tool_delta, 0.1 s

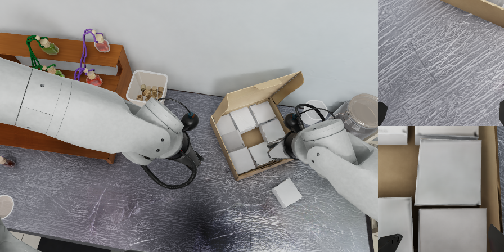R 271 732 277, 0 92 39, 94 -13 32, 66. L -11 676 239, 21 95 21, 71 0 -70, 82. Camera 815, 0 91 41, 100 0 0

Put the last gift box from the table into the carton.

R442491465508497495506 L500500500500500500501
